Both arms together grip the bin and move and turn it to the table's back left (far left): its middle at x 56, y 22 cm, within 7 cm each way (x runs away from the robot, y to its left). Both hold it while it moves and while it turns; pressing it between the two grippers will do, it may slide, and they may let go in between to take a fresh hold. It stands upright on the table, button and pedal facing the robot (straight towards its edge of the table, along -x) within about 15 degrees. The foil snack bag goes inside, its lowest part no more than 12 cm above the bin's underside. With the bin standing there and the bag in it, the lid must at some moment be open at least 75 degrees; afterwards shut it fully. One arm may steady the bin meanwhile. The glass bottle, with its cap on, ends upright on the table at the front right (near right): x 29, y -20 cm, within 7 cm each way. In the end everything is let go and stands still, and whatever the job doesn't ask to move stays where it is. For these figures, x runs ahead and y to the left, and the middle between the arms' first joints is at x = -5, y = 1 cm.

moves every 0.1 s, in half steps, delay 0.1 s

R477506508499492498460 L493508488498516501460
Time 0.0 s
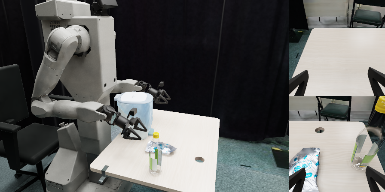C520 R499637488587539471468500405089e350622545 L543636602587538470468499405089e391623649

R457512518499482498460 L489520474497532499460
R437524521500478500460 L486526473499540498460
R434528518498480501460 L486534479503538501460
R439524524500480500461 L485530476500538500462
R441522526500478500478 L487526475497538499478
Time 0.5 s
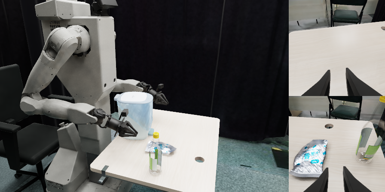C520 R489639493592536484482502402011e338615541 L539639595576536445442497418013e396622662

R442522527499478498500 L486526473498540501500
R441522524497478499500 L489524474500540500500
R442526527498478501500 L493520475499538498500
R443528529500480500500 L493522475499538498500
R445528531500480500500e461462493 L490522474497538499500
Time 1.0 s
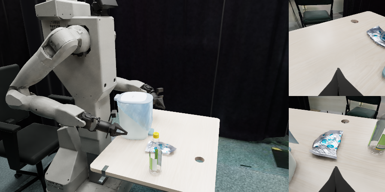C520 R475643501594533503502502400000e323605536 L534645587551533421417495444000e408620676

R444528533500478500500e465466498 L491520476497538499500
R447526536500480500500 L494520477499538498500
R450528537500480500500 L494520477499538498500
R453528540499478498500 L496516476497536497500
R456526542497478499500 L496516476497536497500
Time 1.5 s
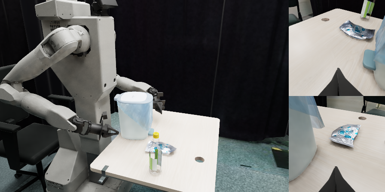C520 R463647510593530520520503402000e315596534 L528650579520530407403495477000e423620682

R458526547498478501500e484482504 L493516475497538499500
R461526550500478500500e489486510 L495514474499538498500
R470526551501480497500 L497512475499536496500
R473526554501480497500 L497512474497536497500
R481524558499478498500 L495514474497536497500
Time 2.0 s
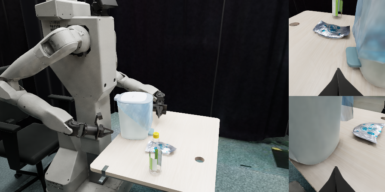C520 R454652522589527537538502408000e312592532 L523654572487527405401496512000e440621681

R486522556497478499500 L494512472497536497500
R495520557499478498500e511512494 L494508472497536497500
R501518557499478498500e515518495 L496506472497536499500
R513514548499482496500 L497506474497534499500
R515510541499484496500 L499502473497528497500
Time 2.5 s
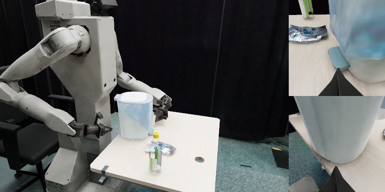C520 R451656538580526554555502417000e312593531 L517658566455526414411497546000e455622675

R514510533499486498500 L497500475496522499500
R508508516497492499500 L503500484498512501500
R509508512497494499500 L502502489500508500500e533490499
R507508514500492500500 L498500490499510498500e537486503
R510508516500492500500e512512474 L500500494499512498500
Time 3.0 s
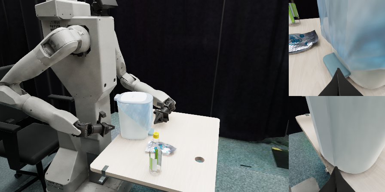C520 R453657545576524560562501422000e315596529 L514659560442524422420499560000e463622669

R512506510497494499500e511510471 L513498500499508498500
R507506508497494499500 L507500495500508500500
R507508508 L499500492500508500500e533486503
R509508512498494501500 L497502492500508500500e536482506
R507506508e510508480 L506500498500506500500
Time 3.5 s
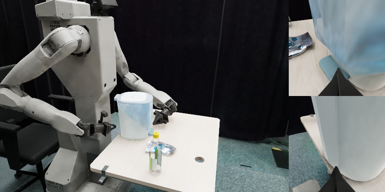C520 R455658549573523564566501425000e317598525 L512660559435523428426499567000e468620668

R504504501 L519496506
R501506496 L514498503
R501506497 L505500502
R501506497
R501504497
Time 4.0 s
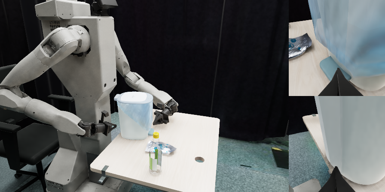C520 R455658550572523565567500426000e318599523 L513659559434523428426500568000e471619668

R501504497
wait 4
R519500500 L482500502
R537500497 L463500503
R537496497 L463500503
R526494497 L466508506e497490527
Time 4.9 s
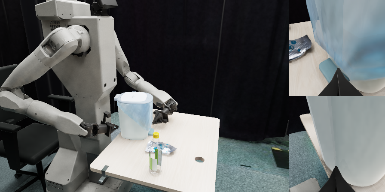C520 R460659549572524565567500426000e321601522 L511658559435523428426501568000e471619670

R515498501e511508483 L477506502e506488523
R515500501e510508480 L482504509
R515500501 L479502506501506497500
R518498496 L477500500
R521498494 L473500508
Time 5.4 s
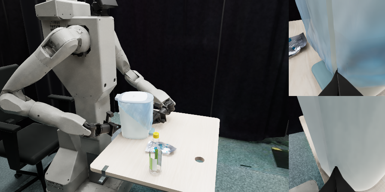C520 R462659550571524567569500427000e324604519 L509659561436525427425500566000e470616675

R526500490 L468500518499502503500e493490528
R532500488499502498500e522516477 L468502535e491484539
R535498485499500498500e526518471 L468500546499504503500
R548498480 L467502557499504503500
R555496482499498498500 L465502562498502505500
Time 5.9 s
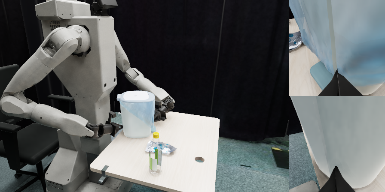C520 R466659550568524569571501429000e328607516 L510659568439527425423501563000e470613682

R569496484499498498500 L467502561498500505500
R574494486 L470504558499500504500
R578492493501496497500 L471504549499500503500
R582492498501494497500 L474502541499498503500
R557488505 L478502521
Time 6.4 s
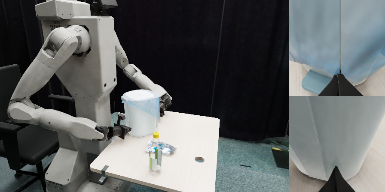C520 R480660545566526571573500432000e340615511 L509659583441526423421501561000e465608693

R558488507 L479500514
R564490511503496497500 L483500512498498501500
R554494519504492499500 L485498512
R566490517504494499500 L488498507497496503500
R569492515504494499500 L490498502
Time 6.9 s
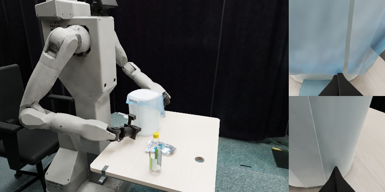C520 R495660544565526572574499433000e354622510 L507660590443526422420500559000e463604698

R565492521504494499500 L494498500496496501500
R566490525501492497500 L501498496498494501500
R569490526503492497500 L504496492498494501500
R568490529504492499500 L503496490498494501500
R571490532504492499500 L508494487496494499500
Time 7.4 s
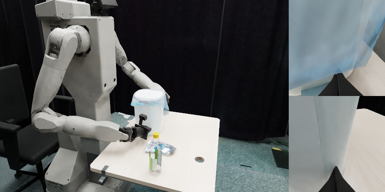C520 R512660544563525573576499435000e370627509 L507660592444526421418499558000e462604699

R572490534504492499500 L511494483496494501500
R543492529504492499500 L509496484498494501500
R530492525502494499500 L508496482498494501500
R525492521502494499500 L511496483
R516494492 L507496514
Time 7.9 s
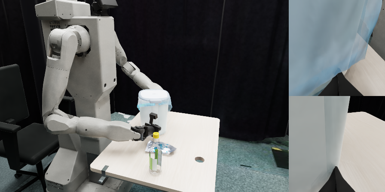C520 R525659547561525575578499437000e384630510 L508660591445525420417499556000e462604700

R505496462 L506496545
R502496440 L502496563
R475502448500504500500 L523506564
R448502463500506500500 L544508550
R440500488 L551504528
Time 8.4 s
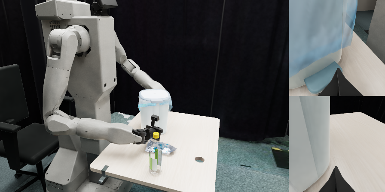C520 R525657537561523575578499437000e384629507 L511660602446524419417498555000e462600703

R428512507501502504500 L564492507
R430506506501506502500 L570494500497502497500
R435500509 L567498497
R433506516501504502500 L568496482e553504464
R434504522500506500500 L566498472e559504457
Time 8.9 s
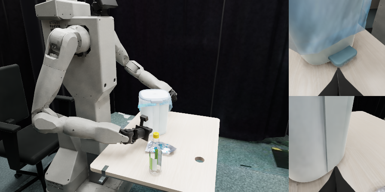C520 R510658538564523573576500434000e368627508 L527660605447525419417500555000e470602697

R439498526 L566498472
R442504538501504502500 L569490456497500499500
R446504545501506502500 L558492443
R453498547 L545496441e550504450
R457502556503504501500 L529500432e546500456
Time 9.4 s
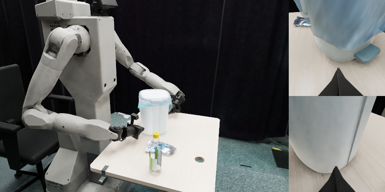C520 R497659543568524570572499430000e355623512 L541660597446524419417499556000e481604686

R470500558502506499500 L526496435
R476494558502506499500 L529490440499500496500
R482496538 L517494458
R491496529 L503498461
R496498525 L494504466e517494489
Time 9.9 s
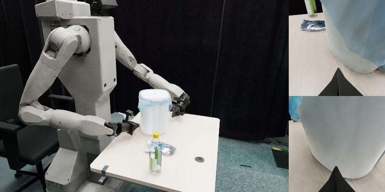C520 R491659555570524568570500428000e347620519 L547658585446524420417501556000e489605678

R499496526502504499500 L491508469e517492494
R499494528 L494502477
R498496524 L506492481
R497498520 L505492479
R497498516 L499498479
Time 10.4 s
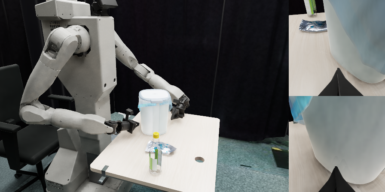C520 R491659560571524566568500427000e346620522 L545660579445524420418500557000e491604676

R498498518500502500500 L497502480500502500500e512494493
R497498520 L496500478e514492493
R497498516 L500496483
R498496507 L504494494
R499496503 L502496495
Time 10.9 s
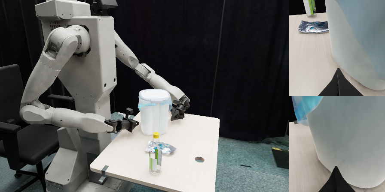C520 R490659563571524566568500427000e346620524 L544660575444524421418499558000e493604675

hold
L499500496
hold
hold
hold
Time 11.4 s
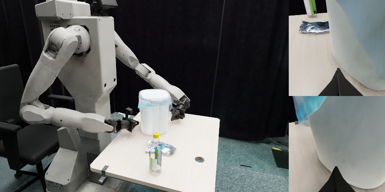C520 R490659563571524566568500427000e346620524 L544660575444524421418500557000e492603675

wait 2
R509500495 L470500500500496500500
R516502490 L441500502500490500500
R514500491 L442504510
R513500495 L458518519506502504500
R515500501 L480514509
R518500502 L487500500
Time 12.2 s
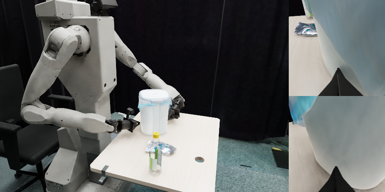C520 R492659562572524566568499426000e347621524 L536660576448523418415500553000e487603682

R518498502 L484498497
R517498500 L482498498
R519498500 L476498498
R531498497500504500500 L481500505499500503500
R541498496 L484500510499496503500
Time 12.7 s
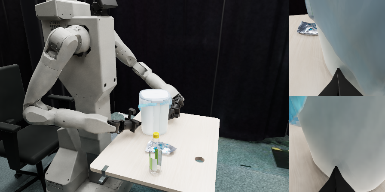C520 R495659562571524566568500427000e350623525 L537659576451525416414501551000e487602684

R560498489501506497500 L501502515499490503500
R575498484499508498500 L511502524499488503500
R589496481499510498500 L516502526499484504500
R593494481499510498500 L517504528499482504500
R574494486499508498500 L503506520499488504500
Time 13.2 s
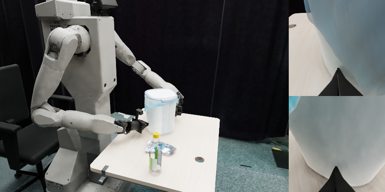C520 R508660560573525564566501424000e360627526 L546658582467525409406502535000e484600689

R571492489499506498500 L502504516499490504500
R576492494501506497500 L507504514499488503500
R575492496 L507504514499488503500
R577490500501504497500 L505504515499488503500
R578492504501504497500 L509506514499486504500e478506510
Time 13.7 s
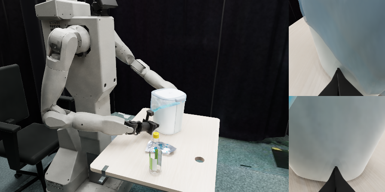C520 R524660556577525559561500421000e375631528 L554658589482525405402502520000e482598694

R574490505 L508506510499486504500e479508507
R576490509501502497500 L507506508499484503500
R577490508501502497500 L509506507499484503500
R577490513501502497500 L508506510499486503500
R576490517501502497500 L509506507501486502500
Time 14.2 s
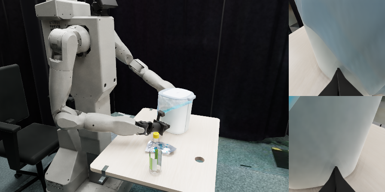C520 R541660554580525555557500418000e390633529 L562658593498524403400502502000e478598696

R578490521502502499500 L511504507501484502500
R574490522 L508504505499484503500
R575488524502500499500 L510502505499484503500
R577490525501500497500 L511502502499484503500
R558490526e555494493 L506502498499490503500
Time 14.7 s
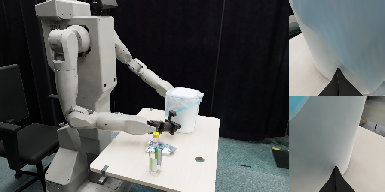C520 R559660554582525551553500415000e406632532 L568659597515524404401502485000e476598699

R542490527501498497500e542494487 L499502496499494503500
R530492525 L497500492501496502500
R511488494 L502500518
R490490465 L508500546
R480496444 L512504564
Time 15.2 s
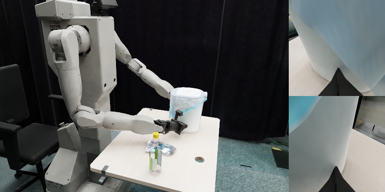C520 R567660555582524551553500415000e414631530 L570659599520524405402500479000e474597700

R462488448492504501540 L519484563507500502500e496478525
R441484455480512503540 L520460556513500502500e500464536
R424480479478510504535e411508473 L514444546513504502500
R445494496489504504515e442504481 L506464528509504501500
R448496487486504503500 L501462521511502500500
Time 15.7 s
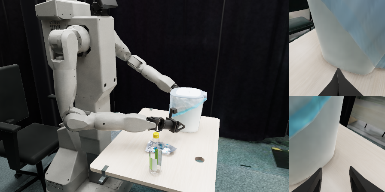C520 R557654546585530544549491413042e402632524 L574652612518530406402500481000e475591706

R442492474480510503500 L500446517513504502500
R432478469477510502500 L492430513513506502500
R449498482487504505500 L500452519509502501500
R447506483487506505500 L499452515511502500500
R438500476481510505500 L490450508514504503500
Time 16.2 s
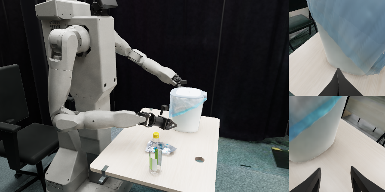C520 R544652541586538534543481412044e388632521 L575638616517537409402502483000e476580714

R429484475479510501500 L480434499514506503500
R448500485486504503500 L488454502509504501500
R448508485487504505500 L495452508511502500500
R439506478482508504500 L490446502511502502500e500460519
R430492472477510502500 L478432491514506503500e501454521
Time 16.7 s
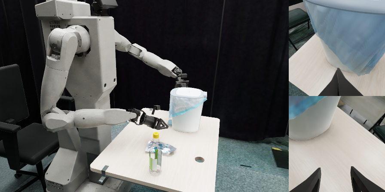C520 R531650536588544521537468413044e375630519 L572626616514546412401501485000e477569719

R448506485487506505500 L485454495509504501500
R448508485487506505500 L484462497509502501500
R439506478482508504500 L482452492511502502500
R430496472477508502500 L473436484514506503500
R447510483487504505500 L484454491509504501500
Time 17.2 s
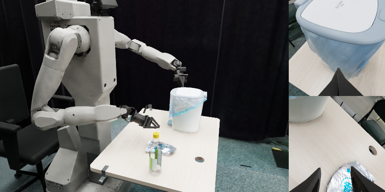C520 R518649530588547506530455416044e362626517 L567614613510554417401500488000e478561723

R448512485487506505500 L494450489510502498500
R439506478482508504500 L485450482513502502500
R434500475480510503500 L476442475511506502500
R446512486487506505500 L482454479506504500500
R457512488489504504500 L490466484508502499500
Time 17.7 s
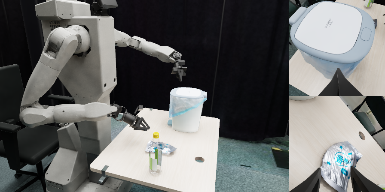C520 R504650524587549492525444421044e349621515 L563601608506561421400499491000e480555724

R464506488488504502500 L489476483509502501500
R467500486490504502500 L488476479507502502500
R471504491492502503500 L490478478504502501500
R474506492494502502500 L489486483
R480504492494502502500 L491490486504502501500
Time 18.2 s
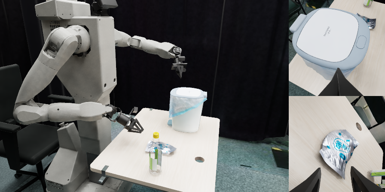C520 R496651521585550485523438425044e342617515 L562595605506566425400500492000e482554723

R483502493494502502500 L491492488
R485502495 L495490487
R483502495496502499500 L493490488503502501500
R483504493494502502500 L494490489
R490504497 L495492493
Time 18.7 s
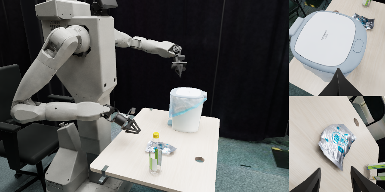C520 R492652520584550481522435427044e339615515 L561592603505568426400500492000e483556722

Re495498508 L497498497
Re497500510
hold
hold
hold
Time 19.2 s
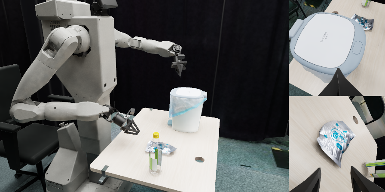C520 R491652518584550480522434429044e338615515 L560592602505568426400500493000e483556721

hold
R504514501485492501500 L484510478
R511530500472486504500 L470520458
R517540500466484506500 L458528443
R526534489463484505500 L457530441
R529528485465484502500 L464532447
R529528487465484502500e535512468 L467536450
